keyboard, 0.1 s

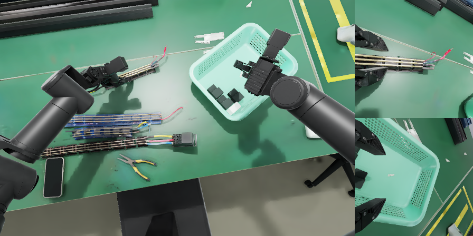R 298 651 328, 25 82 51, 90 0 -43, 98. L -229 770 369, 33 82 47, 42 32 -85, 40. Camera 808, 0 98 20, 100 0 0

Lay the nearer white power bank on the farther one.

R> x1 L> a2 w3 i1 x1
